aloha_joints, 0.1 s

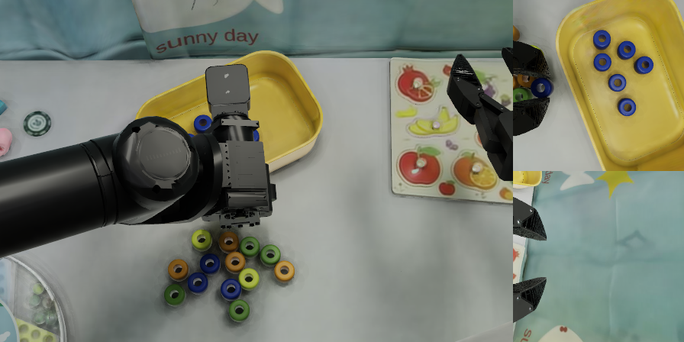R joints 5 -43 18 -131 -49 26 -37, 511 -206 226, 94 7 -34, 8 -100 0, 49. L joints -71 36 -100 -97 140 16 66, 409 90 42, 16 1 -99, 1 -100 -1, 25. Camera 141 85 859, 37 -3 -93, -8 -100 0
[-1.236, 0.632, -1.751, -1.701, 2.442, 0.271, 1.148, 0.27, 0.083, -0.758, 0.309, -2.281, -0.864, 0.456, -0.653, 0.54]

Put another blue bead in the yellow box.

[-1.292, 0.659, -1.718, -1.740, 2.501, 0.308, 1.193, 0.19, 0.083, -0.758, 0.309, -2.281, -0.864, 0.456, -0.653, 0.54]
